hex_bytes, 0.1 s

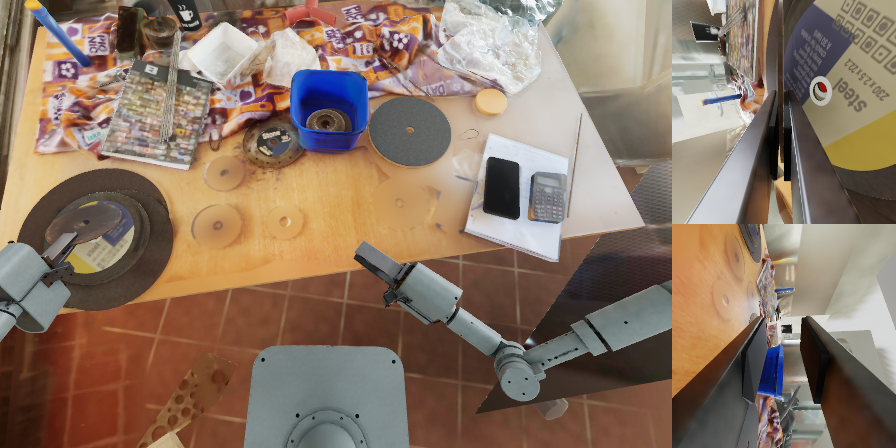R 67 599 155, -79 6 61, -1 -100 9, 27. L -559 672 199, -4 51 86, 2 86 -51, 2. Base. Head 0 70. Camera 754, 2 94 34, 100 -2 0

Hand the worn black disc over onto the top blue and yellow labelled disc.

800800800800800800B42800800800800800800FFF800800800800800
